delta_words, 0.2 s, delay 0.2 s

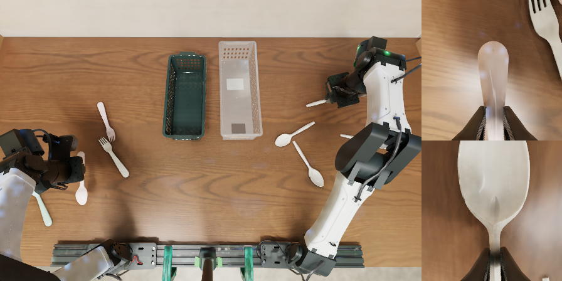R 402 713 342, -3 99 10, 26 11 -96, 10. L -391 680 95, -2 99 17, 99 0 15, 16. Camera 750, 0 96 27, 100 0 0

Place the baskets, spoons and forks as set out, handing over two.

R right 3 up 60 away 9 tipaway 7 ccw 1 tipright 2 close 10 L left 4 up 9 away 4 tipaway 1 ccw 1 tipleft 1 close 16
